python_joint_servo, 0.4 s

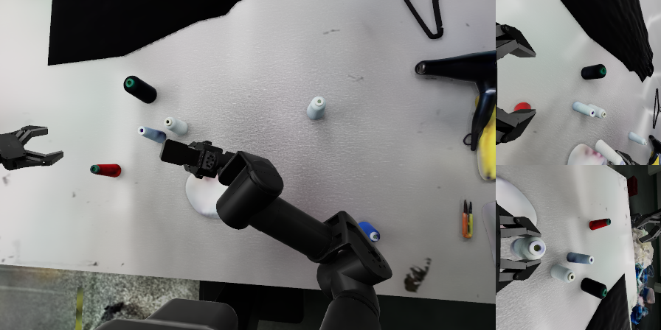R joints -22 -23 46 -123 -5 64 38, 365 68 149, 18 70 -69, 97 -25 0, 37. L joints 7 102 -26 -93 62 1 -39, 404 467 193, 38 -46 -80, -77 -63 0, 83. Camera 296 -200 792, 7 16 -98, 1 -99 -16
right.servo_j([-0.390, -0.407, 0.800, -2.141, -0.079, 1.123, 0.667])
right.gripper.move(0.037)
left.servo_j([0.117, 1.785, -0.445, -1.629, 1.086, 0.026, -0.687])
left.gripper.move(0.083)

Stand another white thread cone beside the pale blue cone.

right.servo_j([-0.557, -0.132, 0.959, -1.765, -0.028, 1.022, 0.663])
right.gripper.move(0.000)
left.gripper.move(0.084)
